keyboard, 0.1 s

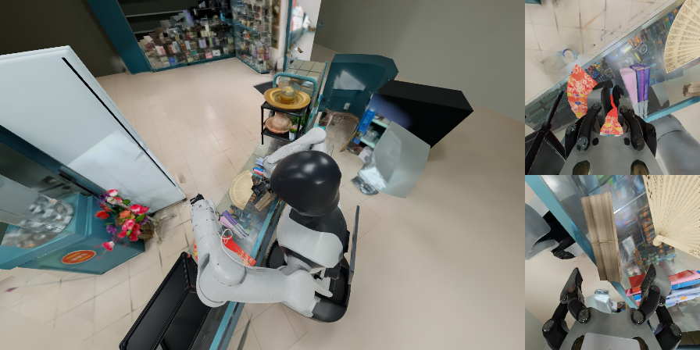R 15 935 560, -13 99 -11, -61 1 80, 109. L -309 883 359, -20 94 28, 81 -1 59, 0. Camera 1041, -1 80 60, 100 1 0

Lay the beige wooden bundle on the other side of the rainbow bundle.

R> d2 s2 q1
